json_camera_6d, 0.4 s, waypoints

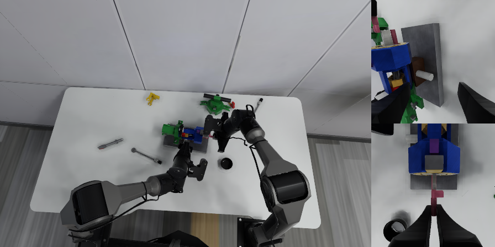R 126 55 900, -27 33 91, 17 -91 38, 7. L -4 126 892, 11 -23 97, -24 94 26, 70. Camera 958, -1 -38 -92
{"right": {"position": [0.126, 0.055, 0.900], "rotation": [-0.948, -0.257, -0.187, 0.172, -0.910, 0.378], "gripper": 0.007}, "left": {"position": [-0.004, 0.126, 0.892], "rotation": [0.964, 0.262, -0.050, -0.242, 0.936, 0.256], "gripper": 0.070}}

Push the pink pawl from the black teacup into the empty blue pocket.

{"right": {"position": [0.122, 0.054, 0.898], "rotation": [-0.946, -0.268, -0.182, 0.185, -0.909, 0.373], "gripper": 0.000}, "left": {"position": [-0.004, 0.126, 0.892], "rotation": [0.964, 0.262, -0.051, -0.241, 0.936, 0.256], "gripper": 0.070}}
